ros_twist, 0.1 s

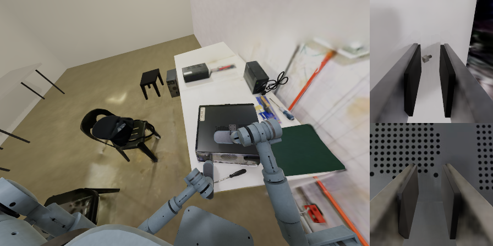R 605 18 208, 48 11 -87, 22 -97 0, 21. L 459 93 21, 45 11 -89, 86 20 46, 17. Base. Head 23 54. Camera 256 18 794, 51 35 -78, 35 -92 -18

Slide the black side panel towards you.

right_twist: {linear: {x: 0.000, y: 0.000, z: 0.000}, angular: {x: 0.00, y: 0.00, z: 0.00}}
right_gripper: {position: 0.021}
left_twist: {linear: {x: 0.000, y: 0.000, z: 0.000}, angular: {x: 0.00, y: 0.00, z: 0.00}}
left_gripper: {position: 0.017}
cmd_vel: {linear: {x: 0.000, y: 0.000}, angular: {z: 0.00}}
head: {pan: 0.00, tilt: 0.00}
